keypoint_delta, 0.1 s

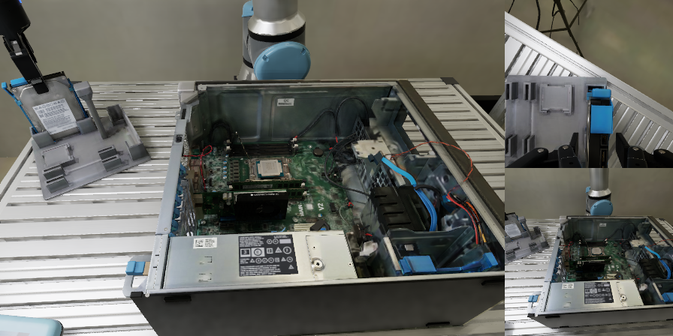R -436 339 561, 0 100 1, -55 0 84, 45. Camera 485, 1 72 69, 100 -1 0

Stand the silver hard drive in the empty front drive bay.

R500500500478500533522500467
